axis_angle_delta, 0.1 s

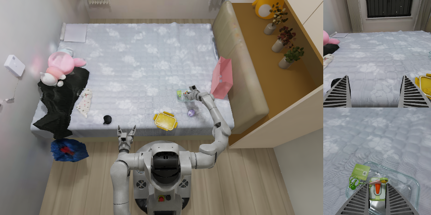R 717 -242 97, 58 28 -77, 43 -90 0, 37. L 328 282 235, 92 5 -40, 3 -100 -4, 119. Camera -153 39 1501, 46 -2 -89, -2 -100 2

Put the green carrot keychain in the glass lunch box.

right position: 2.3 -2.1 -0.5; rotation: -0.02 0.03 1.00 3.5; gripper: 3.3
